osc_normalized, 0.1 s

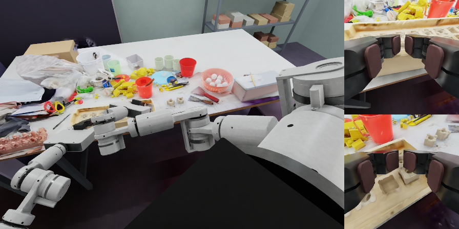R 668 -386 99, 46 -63 -63, -85 -52 -9, 13. L 750 -120 103, 63 -62 -47, -70 -72 1, 22. Base. Head -42 48. Camera 45 -42 785, 50 -45 -74, -67 -74 -1

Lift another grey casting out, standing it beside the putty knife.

[0.001, 0.000, 0.013, 0.000, 0.000, 0.000, 0.75, 0.000, 0.000, 0.000, 0.000, 0.000, 0.000, 0.58, 0.000, 0.000, 0.000, 0.000, 0.000]
